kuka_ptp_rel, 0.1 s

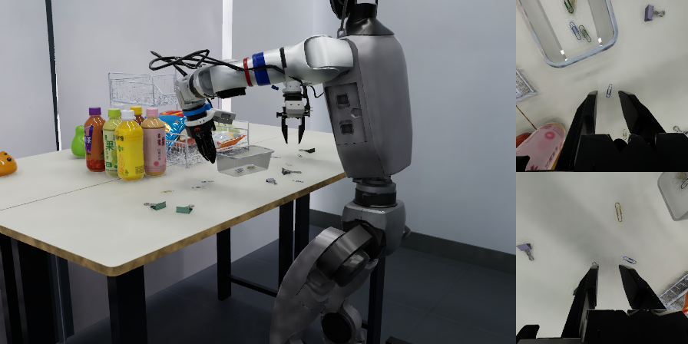R joints -68 -56 65 34 -2 -29 77, 286 -206 52, -11 15 -98, 79 61 0, 31. L joints -80 45 -74 39 -12 -11 -79, 316 117 57, -14 -24 -96, -88 48 0, 31. Camera -522 1077 351, 57 -78 -25, -81 -59 0

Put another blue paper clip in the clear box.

R: PTP_REL {A1 -1.14, A2 -0.82, A3 3.29, A4 -0.26, A5 0.01, A6 -0.41, A7 -2.34}
R: GRIP(30.8)
L: PTP_REL {A1 0.19, A2 -0.15, A3 -0.31, A4 0.05, A5 0.57, A6 -0.67, A7 0.45}
L: GRIP(31.1)
